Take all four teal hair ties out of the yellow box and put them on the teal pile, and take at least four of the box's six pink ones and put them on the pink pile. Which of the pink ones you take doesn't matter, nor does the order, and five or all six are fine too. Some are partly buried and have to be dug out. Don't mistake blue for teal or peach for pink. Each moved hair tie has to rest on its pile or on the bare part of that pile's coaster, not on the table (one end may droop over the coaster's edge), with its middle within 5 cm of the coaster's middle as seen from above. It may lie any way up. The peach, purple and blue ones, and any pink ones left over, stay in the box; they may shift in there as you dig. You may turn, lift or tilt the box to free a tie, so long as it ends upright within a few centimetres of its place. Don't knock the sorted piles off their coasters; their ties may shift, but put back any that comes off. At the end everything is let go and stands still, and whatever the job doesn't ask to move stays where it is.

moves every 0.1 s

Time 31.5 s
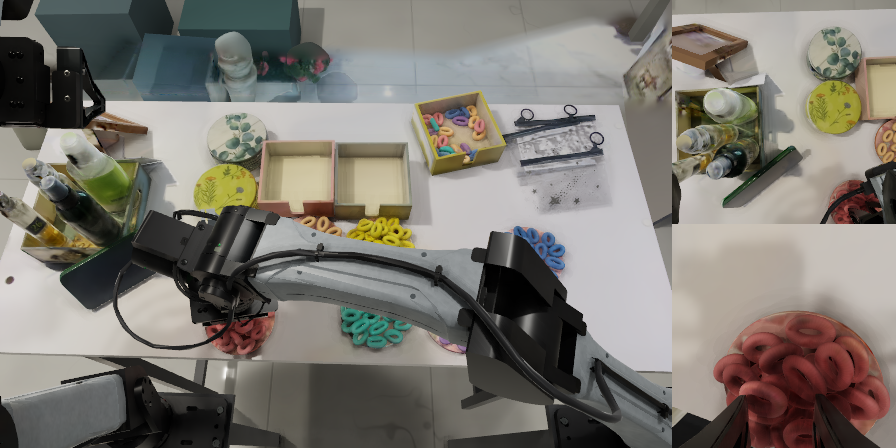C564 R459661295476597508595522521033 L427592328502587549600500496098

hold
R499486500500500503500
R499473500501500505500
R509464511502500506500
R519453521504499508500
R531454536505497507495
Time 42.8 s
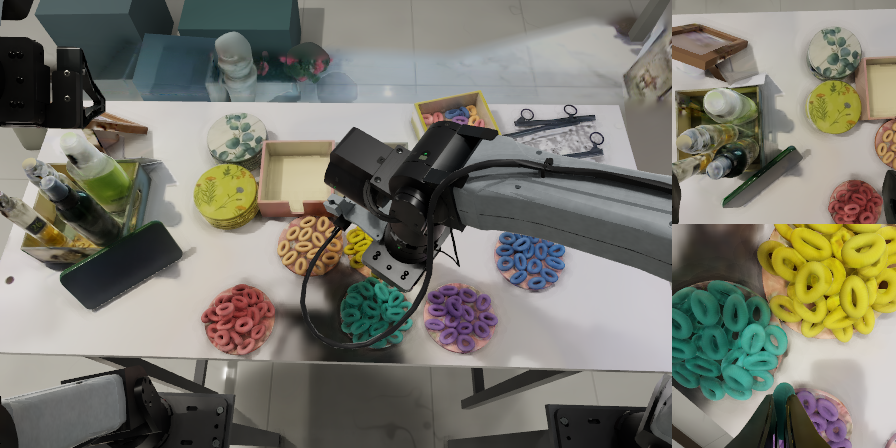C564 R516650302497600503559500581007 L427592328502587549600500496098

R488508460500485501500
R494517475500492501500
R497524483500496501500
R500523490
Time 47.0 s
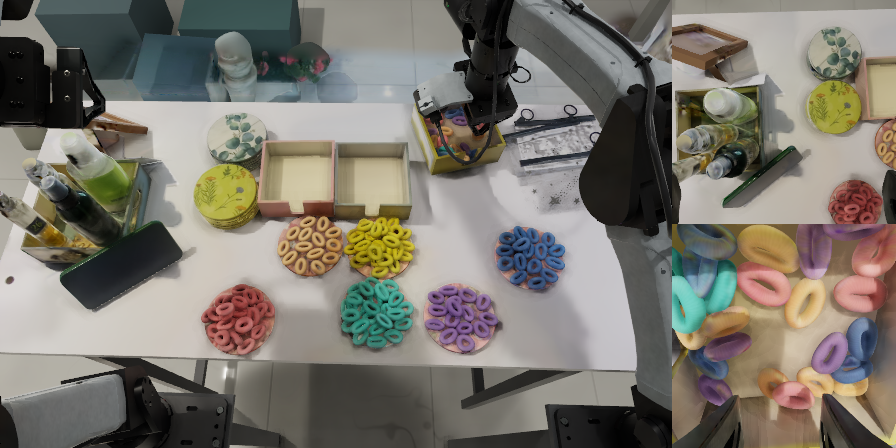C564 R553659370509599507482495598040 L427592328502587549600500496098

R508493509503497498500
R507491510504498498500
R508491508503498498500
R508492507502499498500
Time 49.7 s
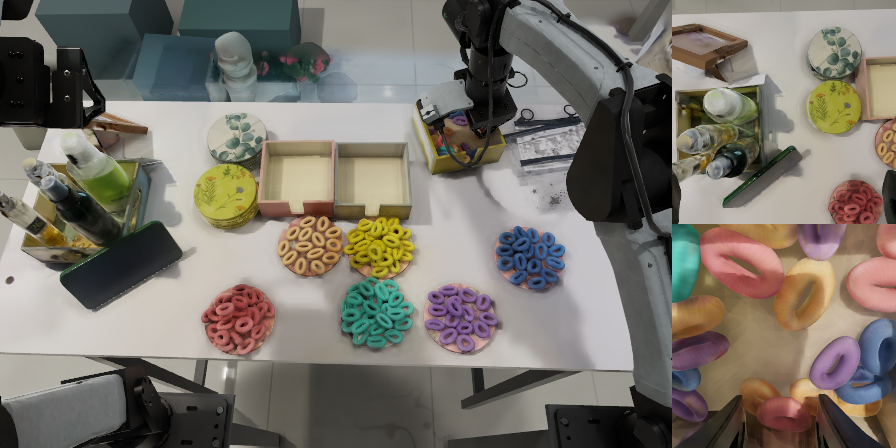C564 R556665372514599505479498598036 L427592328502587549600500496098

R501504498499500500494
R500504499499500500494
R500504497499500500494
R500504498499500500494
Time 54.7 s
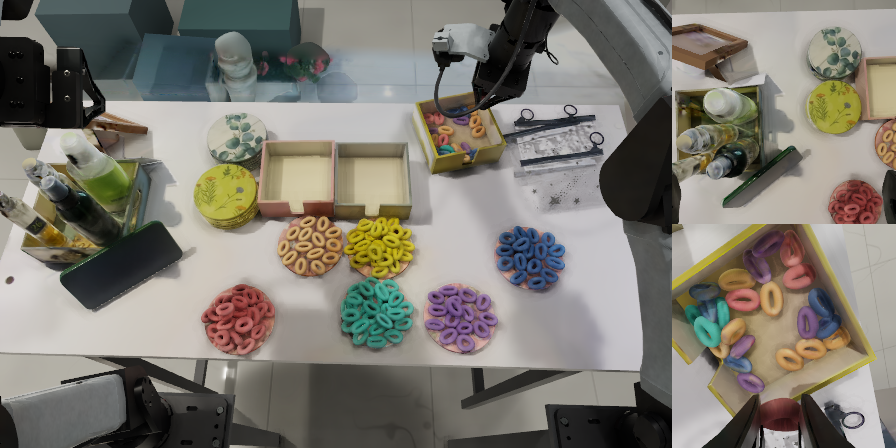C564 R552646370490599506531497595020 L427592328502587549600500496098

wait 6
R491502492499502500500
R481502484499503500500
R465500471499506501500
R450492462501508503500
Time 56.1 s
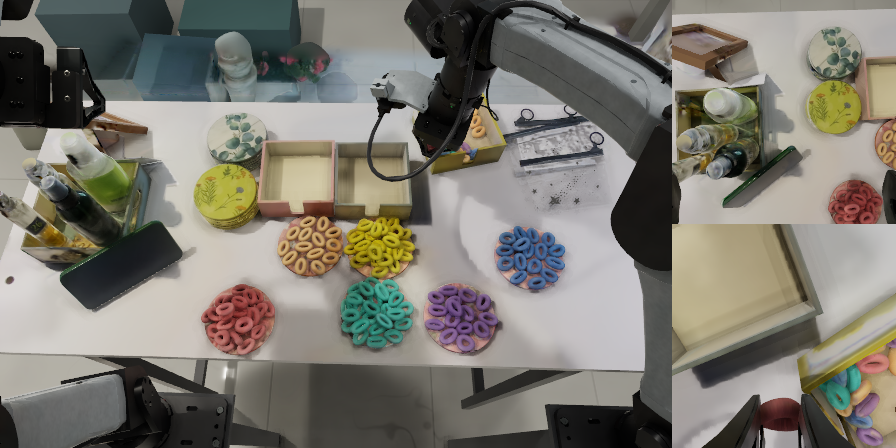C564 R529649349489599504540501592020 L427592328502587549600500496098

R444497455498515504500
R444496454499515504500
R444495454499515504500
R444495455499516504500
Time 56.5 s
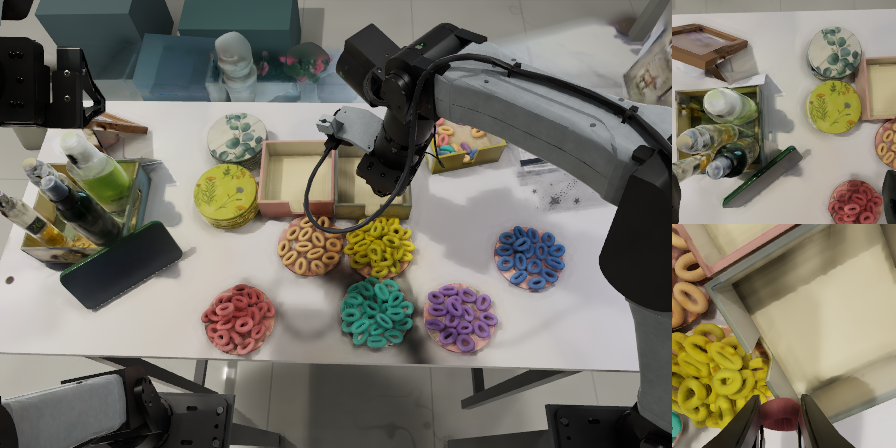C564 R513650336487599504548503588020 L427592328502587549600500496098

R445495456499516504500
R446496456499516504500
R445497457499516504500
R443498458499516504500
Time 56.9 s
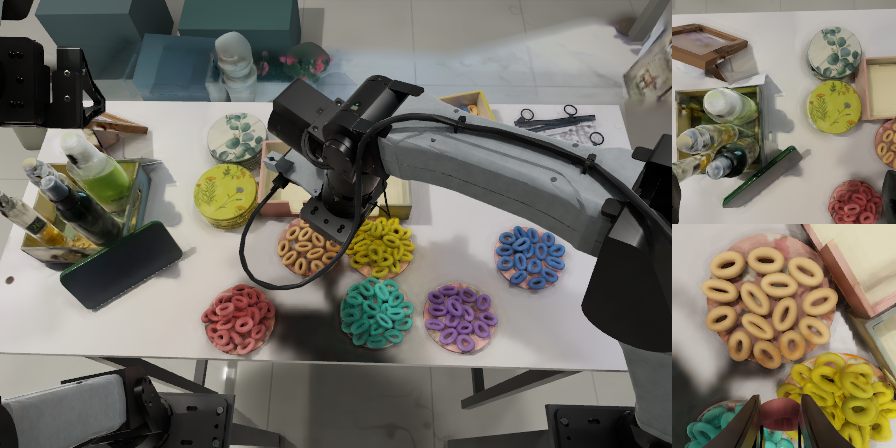C564 R493649317483599503558508581020 L427592328502587549600500496098

R440499461500516505500
R441504461499516503500
R442507461499516502500
R443507461499516502500
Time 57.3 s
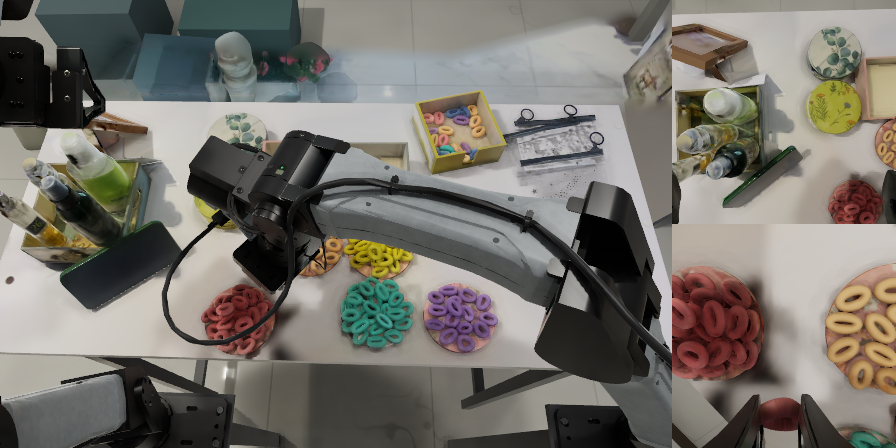C564 R474649302479598503566512575020 L427592328502587549600500496098

R450508466500515502500
R456509471500514502500
R468519481501511501500
R476528488502508500500
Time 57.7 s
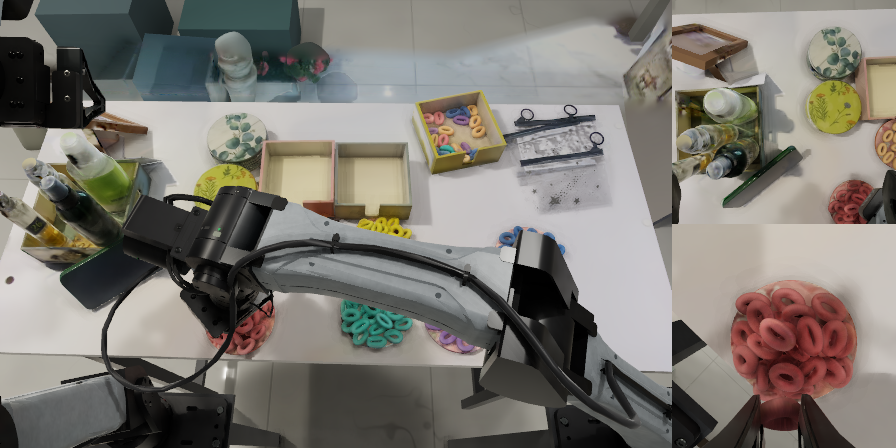C564 R462652291478597503572515568020 L427592328502587549600500496098

R485530494502505499500
R490528497502503499500
R494518499503502499500
R499515498502502498500
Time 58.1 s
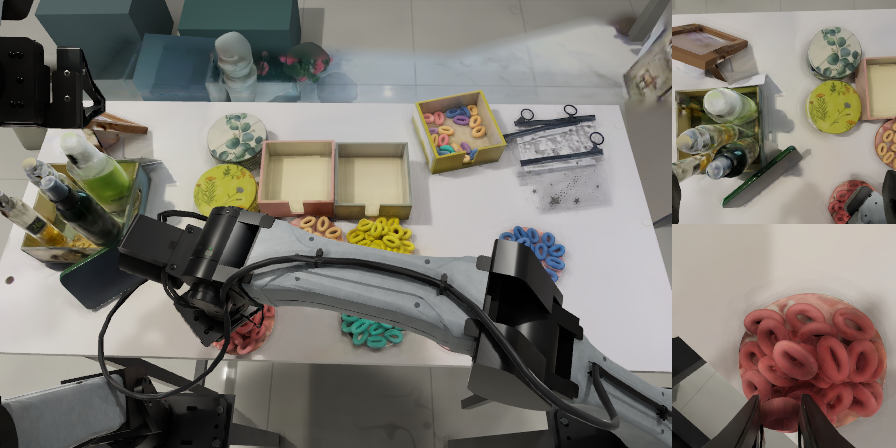C564 R458657291476597504574516566020 L427592328502587549600500496098

R501514497502501497514
R501512497502501497511
R500510497502501498505
R499509497502501498500
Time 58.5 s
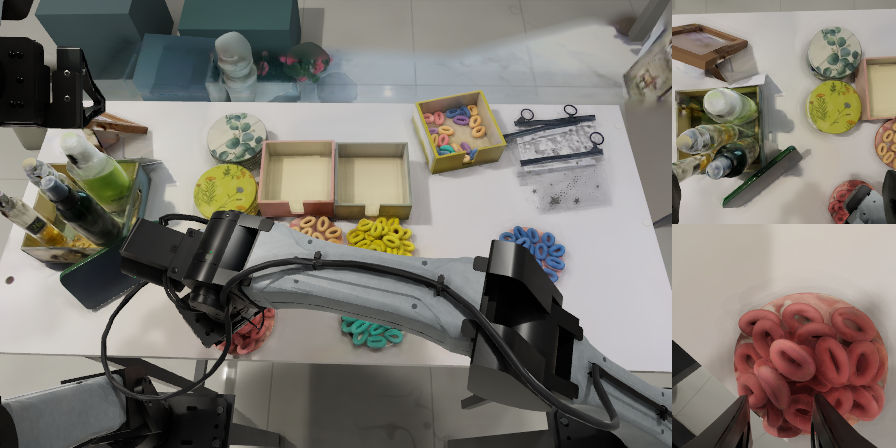C564 R458658291477597505574515565032 L427592328502587549600500496098

R500508497
R500506499
R500506501
R500504502
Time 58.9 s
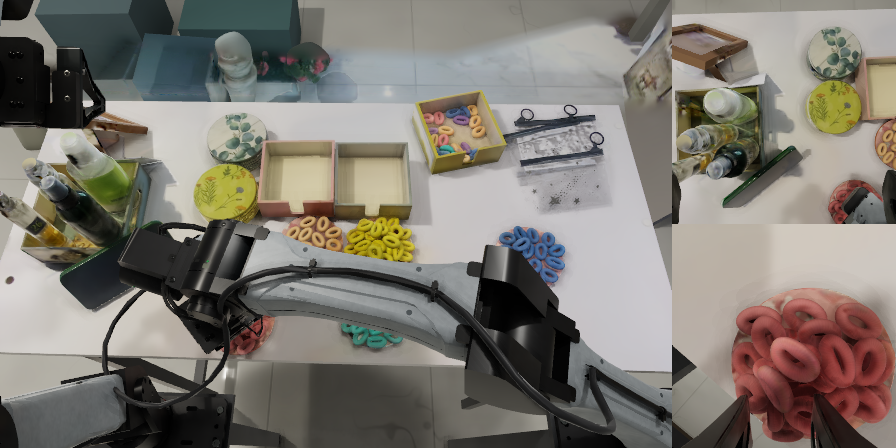C564 R459660290478597506575513565032 L427592328502587549600500496098

hold
R499497501
R499496501
R499496501
R499496501
R499496501
R499496501
R498496501
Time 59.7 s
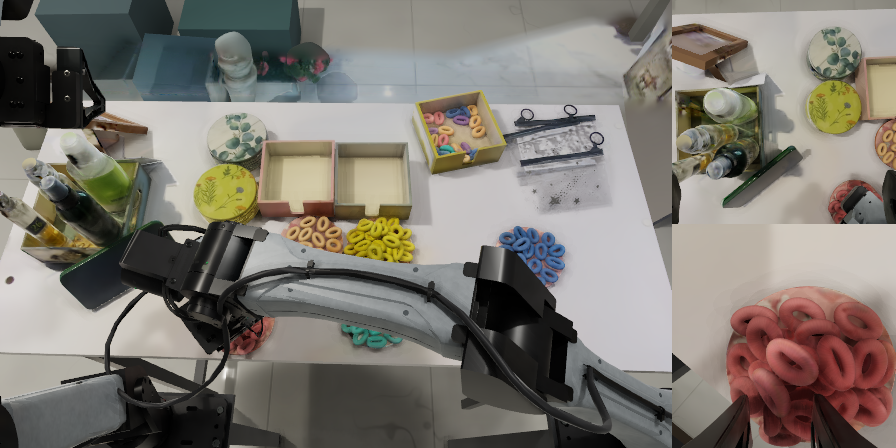C564 R459661290479598506575512565032 L427592328502587549600500496098

R498496500
R498497500
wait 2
R499487500501500503500
R499474500501500505500
R511466511501502506500
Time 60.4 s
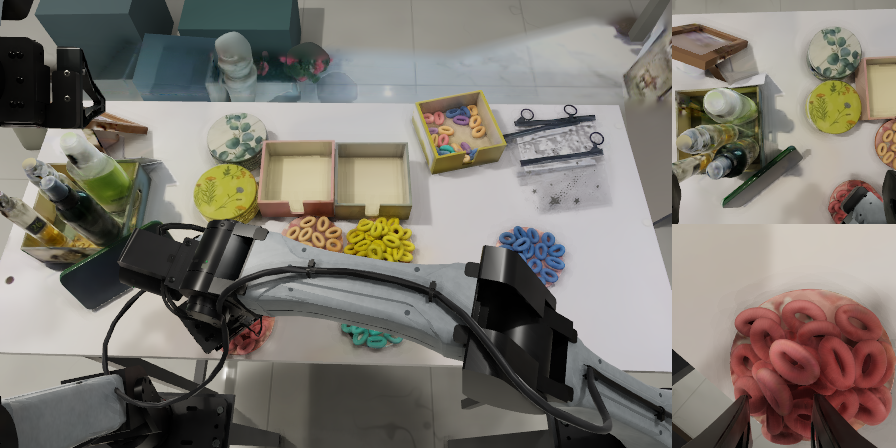C564 R459660290478597506575513565032 L427592328502587549600500496098

R523458522501504507500
R539464535499507505512
R550477547497509503512
R557492550496509500506
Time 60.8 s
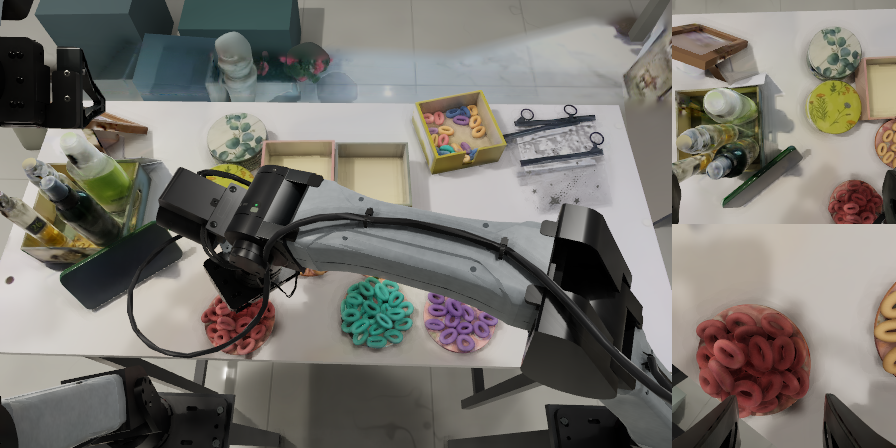C564 R470650303475596509581516557043 L427592328502587549600500496098

R558499545495507499500
R556498541495506499500
R554494540495505501500
R553492541496505502500
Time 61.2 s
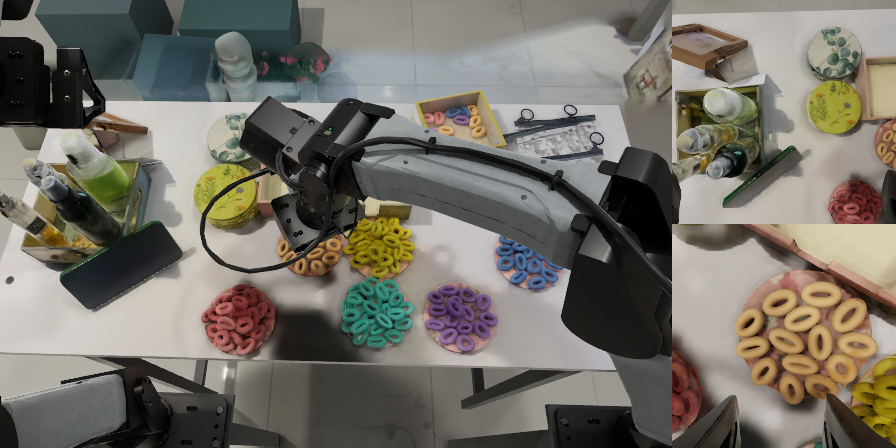C564 R486652318479597507587515547043 L427592328502587549600500496098

R554493541496505501500
R554494540496505501500
R555496538495505500500
R554496538495505501495
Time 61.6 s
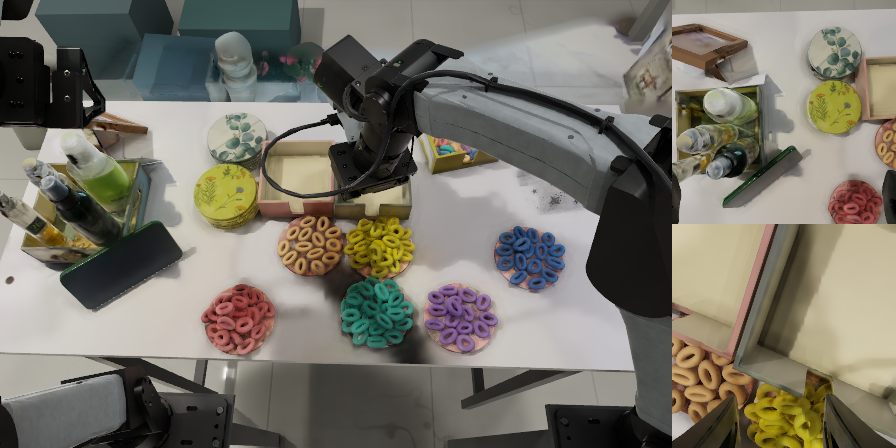C564 R507652336481598505593516534042 L427592328502587549600500496098

R552495540496505501495
R549494544497505502495
R547499546497505502500
R547506543495505501500
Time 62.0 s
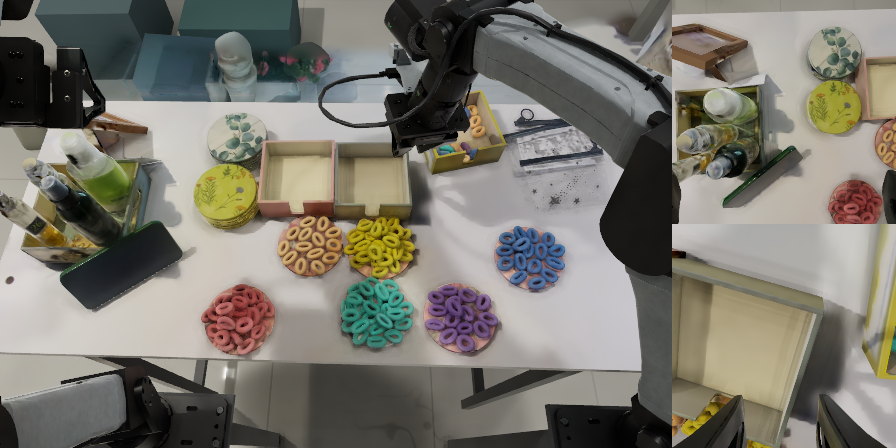C564 R525649352482598505596516523037 L427592328502587549600500496098

R545508540495505500500
R535510533496503501500
R527512527
R519519519498498502500
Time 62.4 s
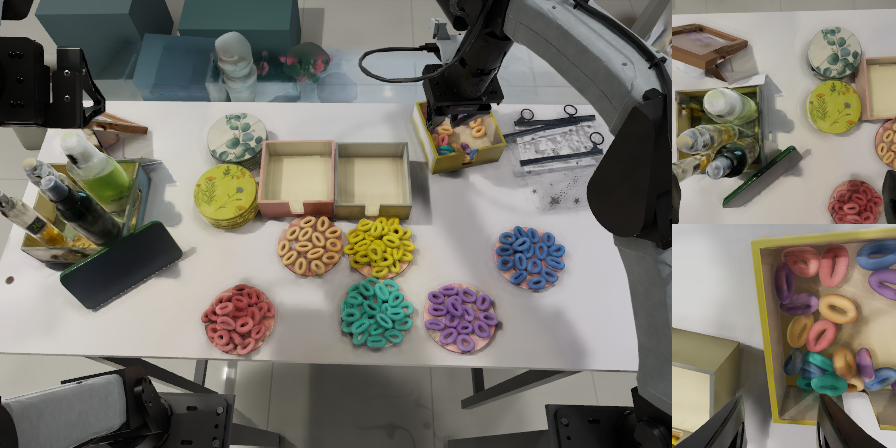C564 R537651364484599503598515515037 L427592328502587549600500496098

R515524514498497502500
R508519507498497502500
R503512503499497502500
R499505501500498503500
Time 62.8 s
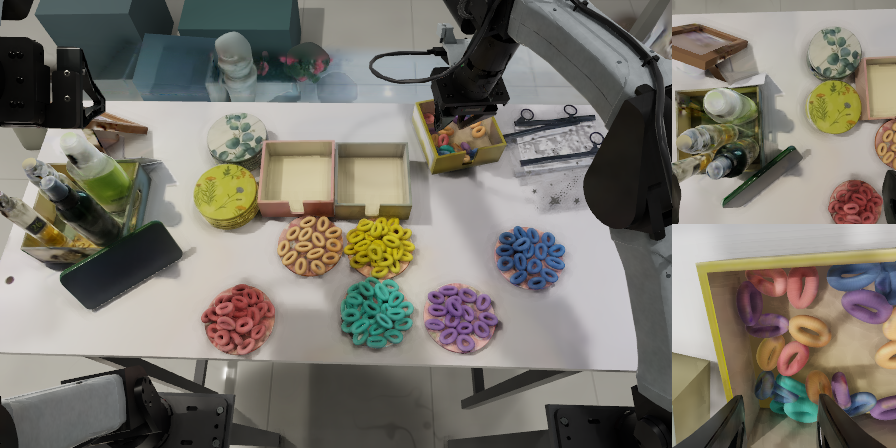C564 R541655367485599502598515516037 L427592328502587549600500496098

R499504500499498503500
R500505497498498502500
R500505497498498502500
R501505497
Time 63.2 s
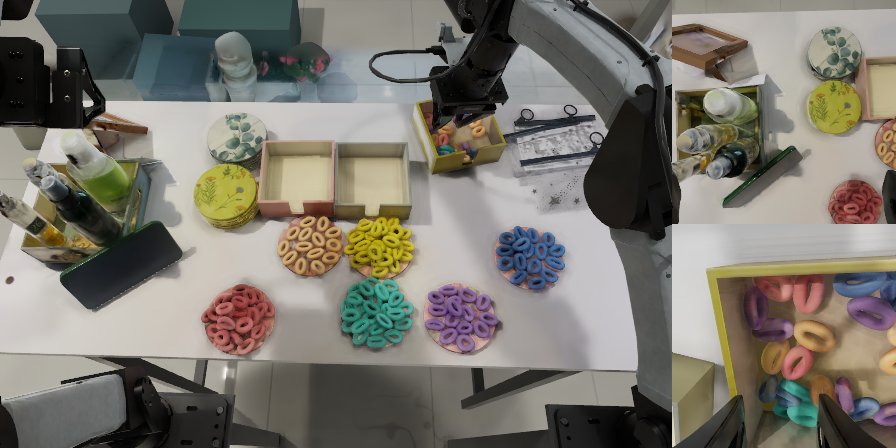C564 R540655367483599502597516517037 L427592328502587549600500496098

R501505497
R501504498
R501503498
R500503499
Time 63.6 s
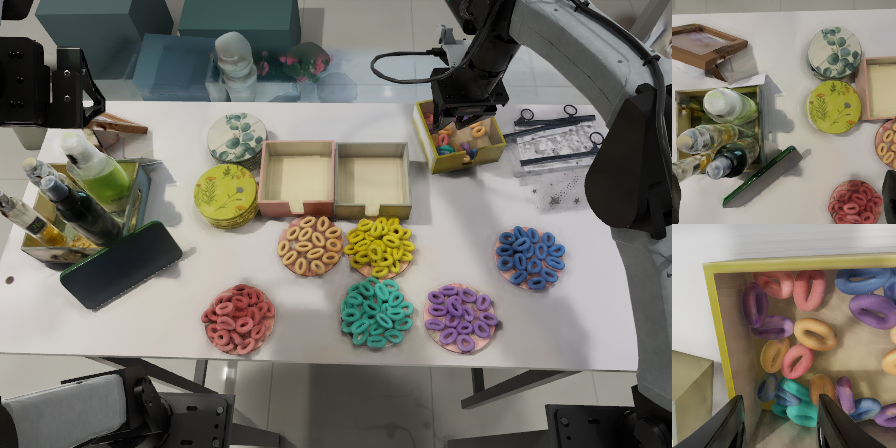C564 R540656366482598501597517518037 L427592328502587549600500496098

R501502499
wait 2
R499508501499499500500
R498514501498499500500
R498514501
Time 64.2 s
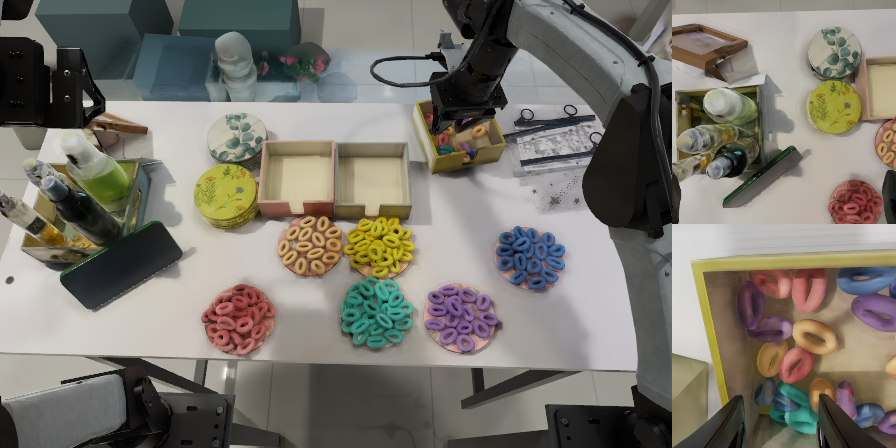C564 R540659366482598499597517518037 L427592328502587549600500496098

R498514502498499500500
R498511502
R497509503499499500500
R498507503
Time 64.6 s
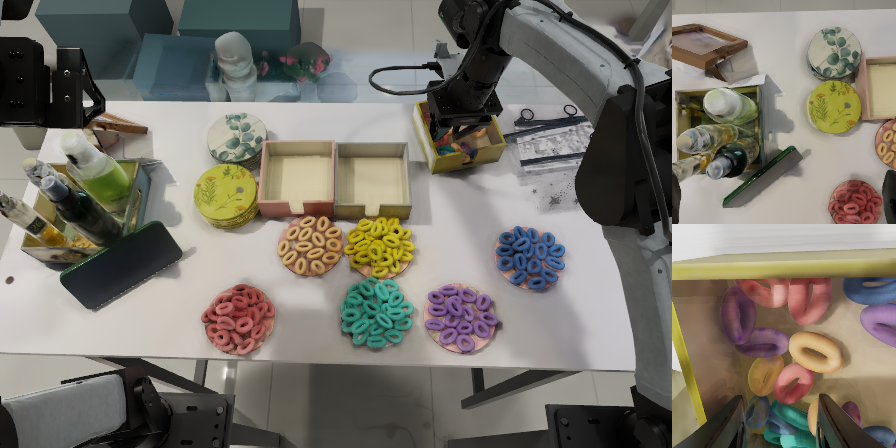C564 R540663366483598496597517518037 L427592328502587549600500496098

R498507503
R498504504500500500500
R498505503
R498507504499500500500
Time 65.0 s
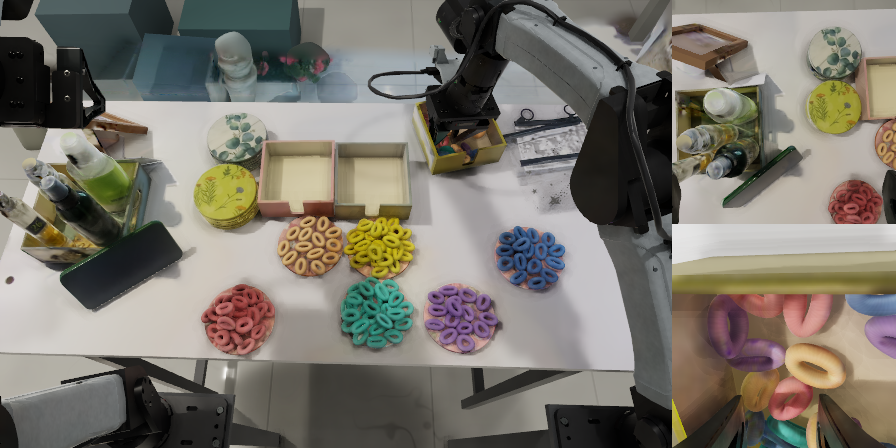C564 R540666366483598495597517518037 L427592328502587549600500496098

R498505503
R498502504
R498502503
R498502503500500500495
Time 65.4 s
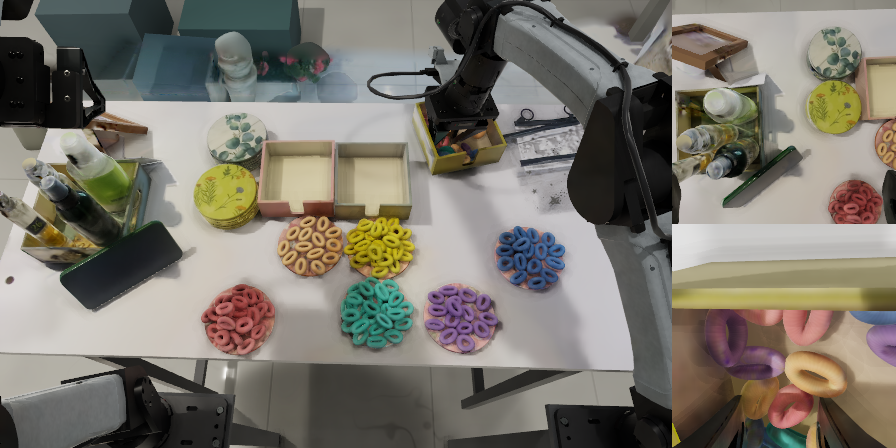C564 R540666366483598495597517518035 L427592328502587549600500496098

R498502502500500500495
R498502502500500500494
R499501502500500500494
R499501501500500500494
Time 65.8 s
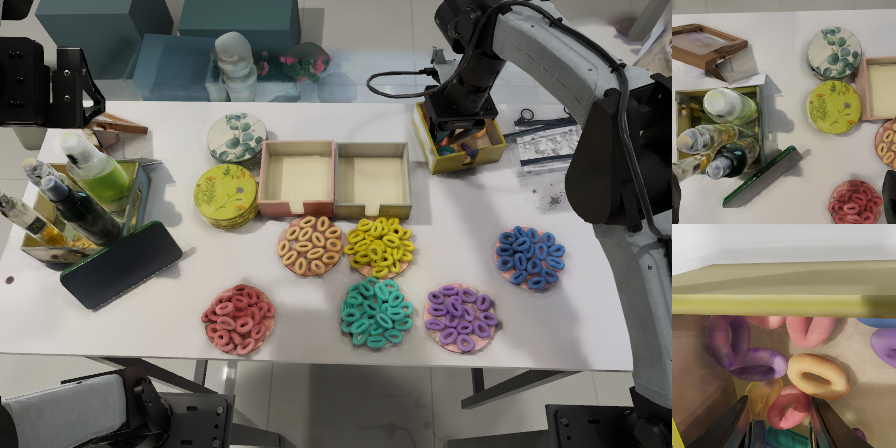C564 R540666366483598494597518518030 L427592328502587549600500496098

R500501501501500500494
R500501500500500500495
R500501500500500500495
R500501500500500500507
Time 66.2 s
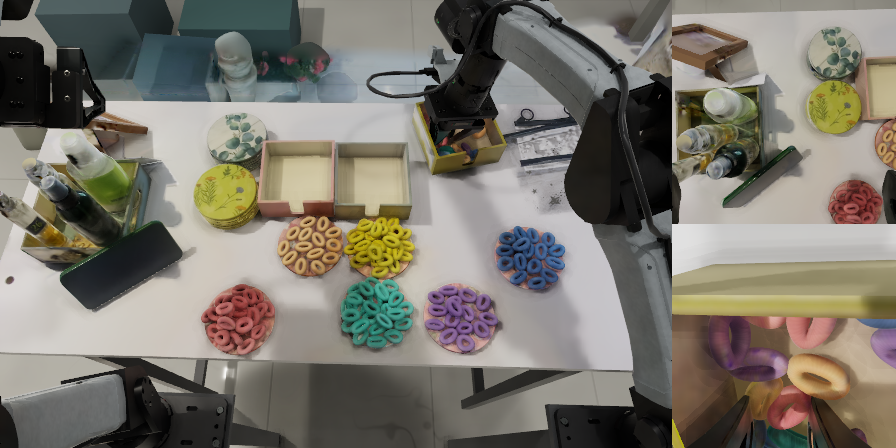C564 R540666367483598494597518518029 L427592328502587549600500496098

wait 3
R500493501502500500500
R499484503504500501500
R500470503506500502500
R500456502509500502500
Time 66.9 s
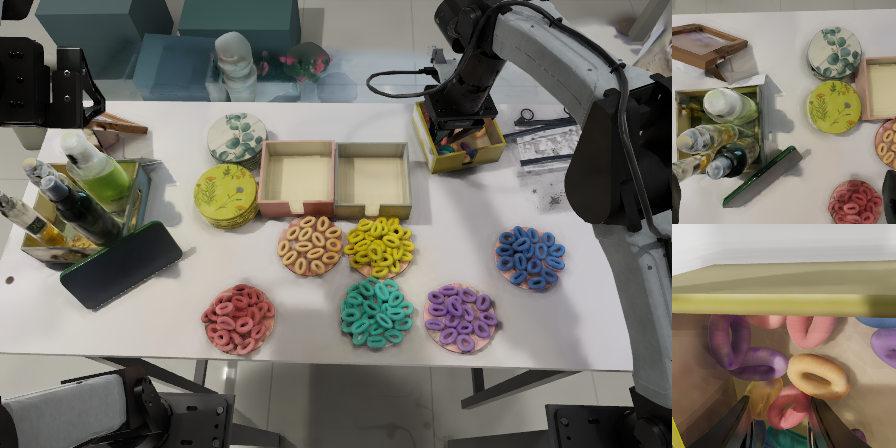C564 R539666367483598495597518518029 L427592328502587549600500496098

R498443497512497499500
R496432492515494495500
R494436488515491489500
R490448482514489485500
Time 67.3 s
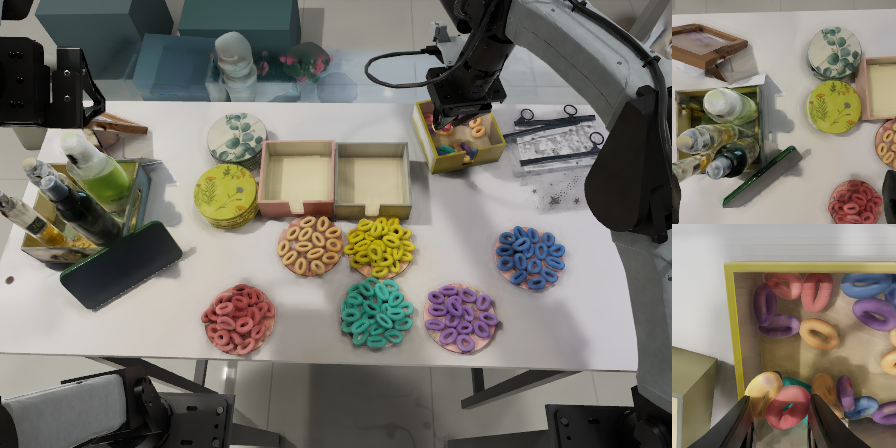C564 R539654366485599504597514522028 L427592328502587549600500496098

R493466484510491487500
R500476490506495491500
R505479495504498495500
R507478499505500497500
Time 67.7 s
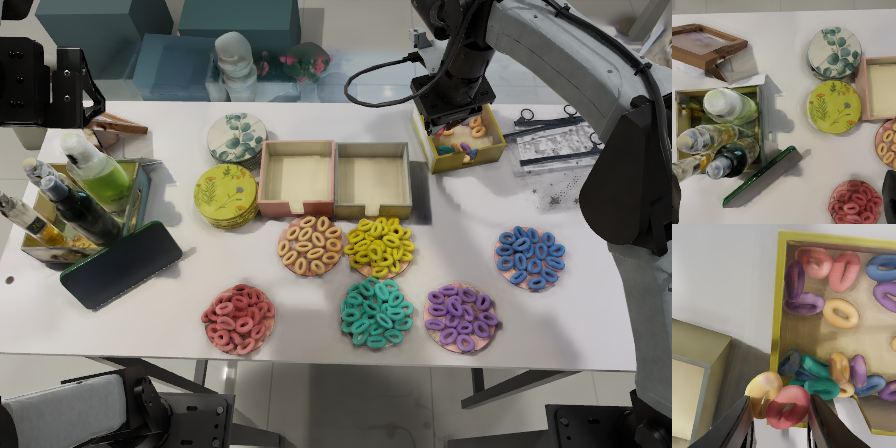C564 R535651362494600507595503531028 L427592328502587549600500496098

R505478500505500499500
R504478498504500499500
R503480498504500500500
R501485499503500500500
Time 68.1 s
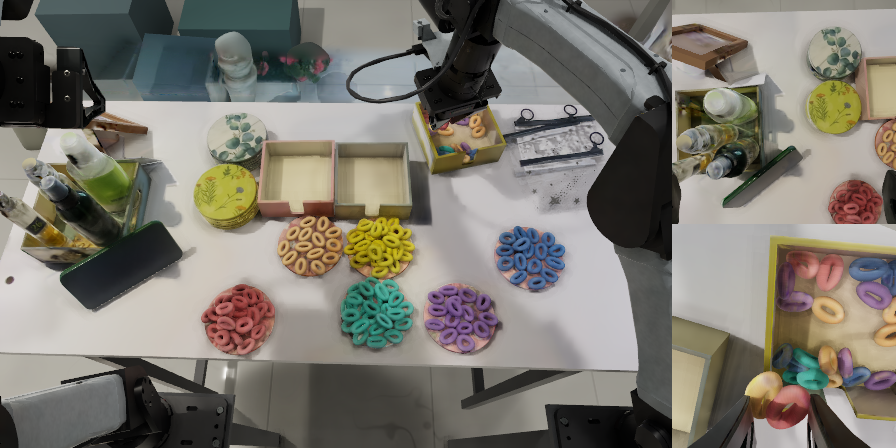C564 R536648362495599510595501531028 L427592328502587549600500496098

R501493498
hold
R499502499
R499502499
R499502499
R500502500
R500502500
R500502500
R499502500
R499502500
R500502500
R500502500
hold
hold
R500502500
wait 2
R507508505496500502500
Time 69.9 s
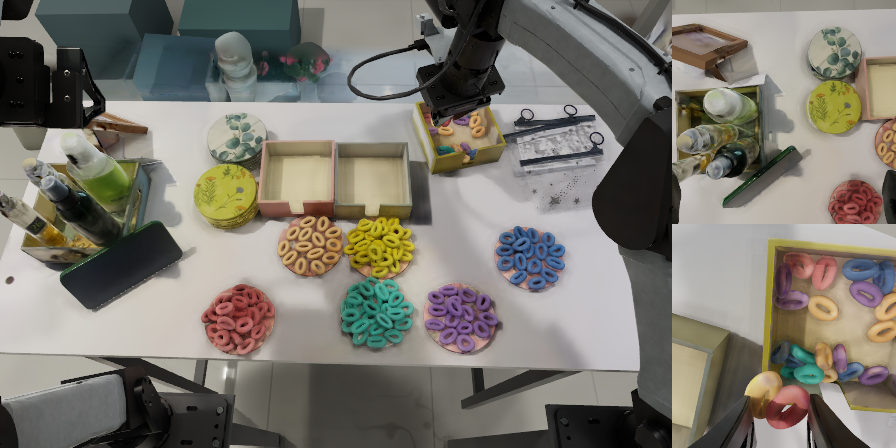C564 R537645362496599511595501531028 L427592328502587549600500496098

R516514510493500504500
R525522520490501508500
R532527527488501511500
R524529523491500511500
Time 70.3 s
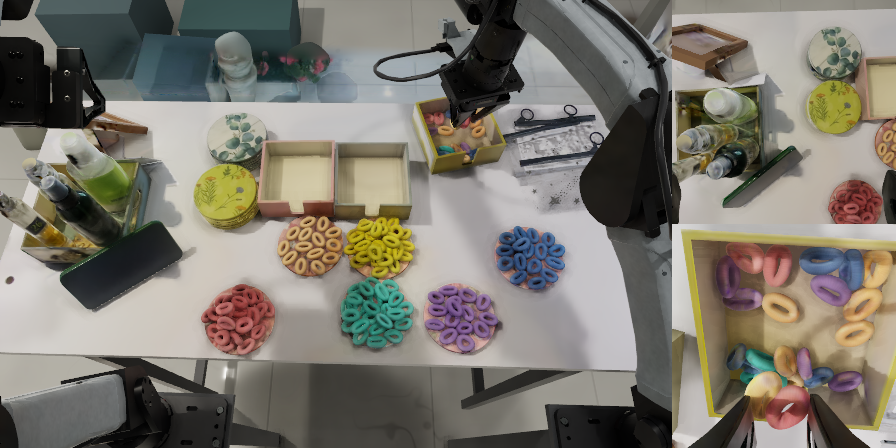C564 R547653366493600499596507527028 L427592328502587549600500496098

R512529518495499510500
R499526509498498507500
R492525506501497506500
R493524503501498505500
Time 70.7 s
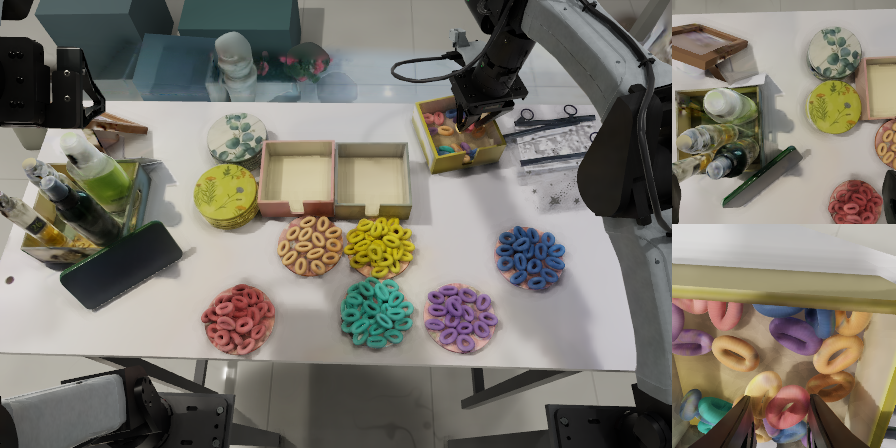C564 R550661370488599497596513526028 L427592328502587549600500496098

R496520496498498503500
R496506499500499503500
R496505499
R496505499499499503514
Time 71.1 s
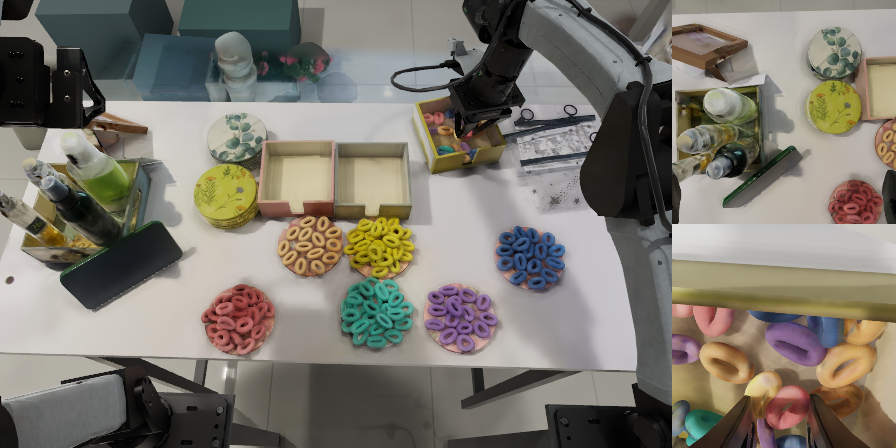C564 R550665370487599496595514526031 L427592328502587549600500496098

R496505498499499502508
R497505499
R499506499
R500506500
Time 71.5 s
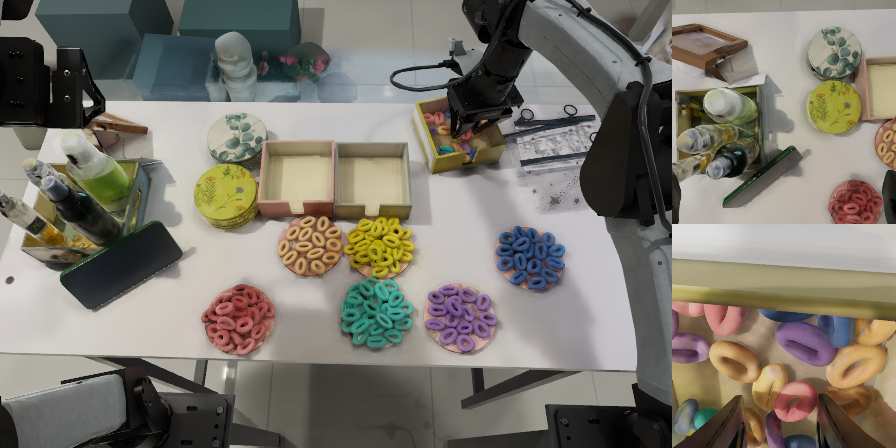C564 R549664369486599496595515527036 L427592328502587549600500496098

R500506499
R499505499
R499505499
R500506499
R500506499
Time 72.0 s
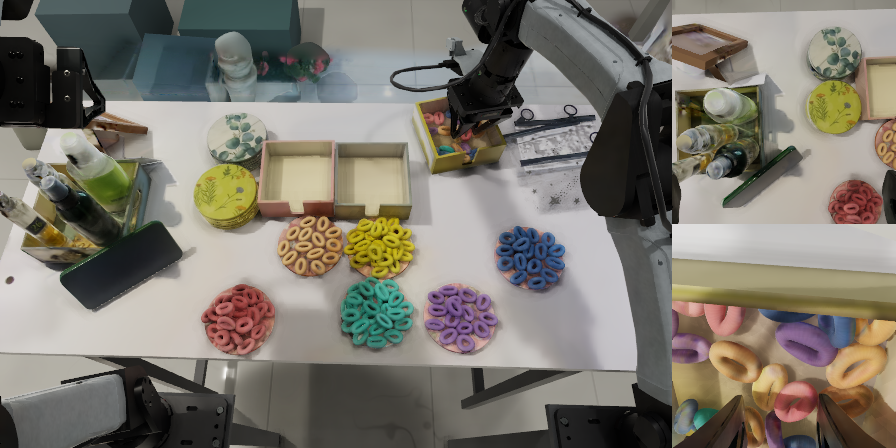C564 R549664369486599496595515527036 L427592328502587549600500496098

R500505499
R499505499
R499505499
R500505499
R500505500
R499497499501499501500
R499488499502499501500
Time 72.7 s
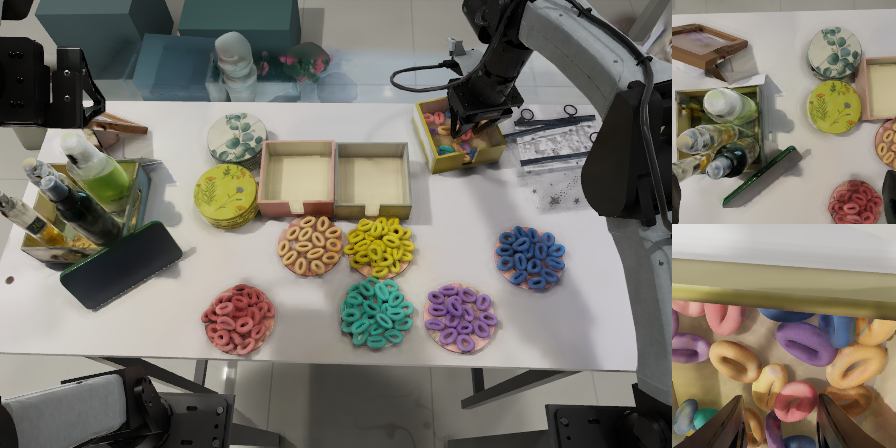C564 R549664369486599496595515527036 L427592328502587549600500496098

R499478499504499502500
R499467499506500502500
R497457497510500499500
R495447496514501495500
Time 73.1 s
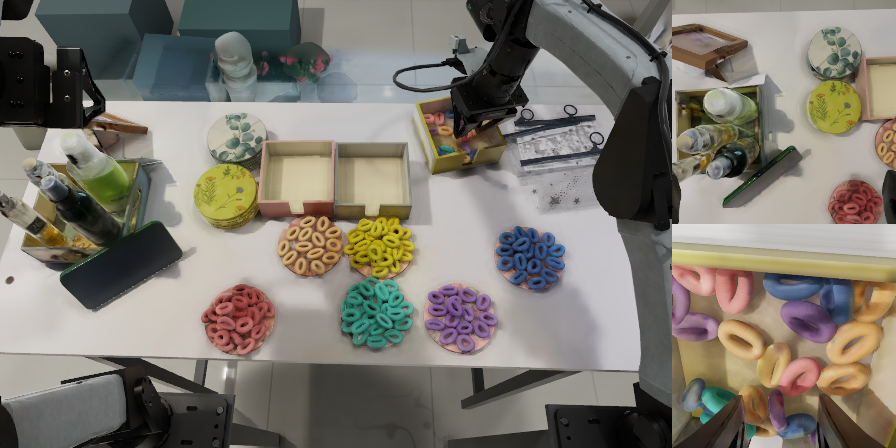C564 R550662368485599497595515528036 L427592328502587549600500496098

R494446494515502492500
R494451492514502490500
R497468496510503492500
R502480500507504495500
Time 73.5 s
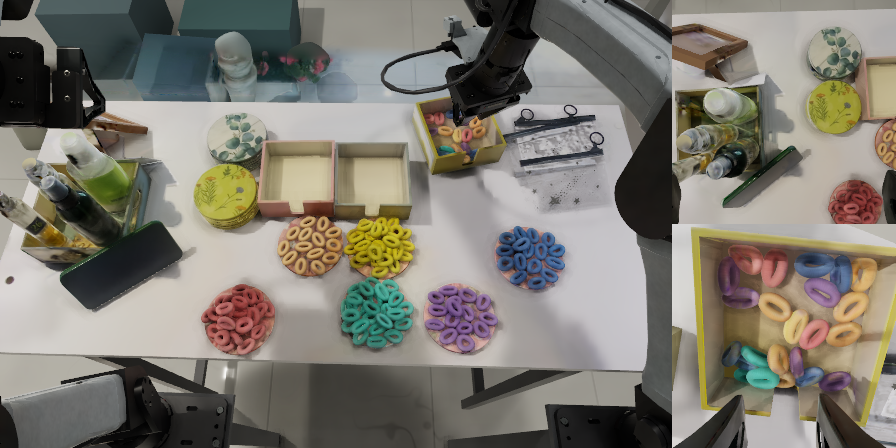C564 R547649365493599509595504531036 L427592328502587549600500496098

R504488503505504497500
R503488502504504499500
R501485503504503500500
R501485503504503500500
